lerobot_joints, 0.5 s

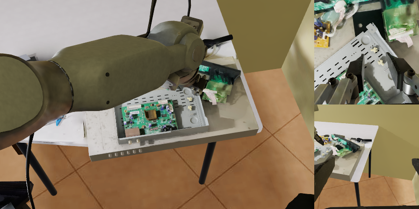R joints -100 63 72 133 40 -31 -26, 420 -332 227, 93 26 -27, 27 -96 0, 100. L joints -47 -83 99 -74 -144 37 -22, 624 -54 108, 30 -19 -94, -53 -85 0, 30. Camera 106 86 887, 53 -6 -85, -12 -99 0
{"right_j1.pos": -100.1, "right_j2.pos": 62.6, "right_j3.pos": 72.5, "right_j4.pos": 132.7, "right_j5.pos": 39.9, "right_j6.pos": -30.5, "right_j7.pos": -26.4, "right_grip.pos": 100, "left_j1.pos": -47.5, "left_j2.pos": -82.8, "left_j3.pos": 98.7, "left_j4.pos": -73.6, "left_j5.pos": -144.2, "left_j6.pos": 36.9, "left_j7.pos": -21.6, "left_grip.pos": 30}

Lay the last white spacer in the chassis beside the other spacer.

{"right_j1.pos": -100.1, "right_j2.pos": 62.6, "right_j3.pos": 72.5, "right_j4.pos": 132.7, "right_j5.pos": 39.9, "right_j6.pos": -30.5, "right_j7.pos": -26.4, "right_grip.pos": 100, "left_j1.pos": -50.4, "left_j2.pos": -79.5, "left_j3.pos": 95.7, "left_j4.pos": -80.1, "left_j5.pos": -146.0, "left_j6.pos": 36.9, "left_j7.pos": -25.9, "left_grip.pos": 59}
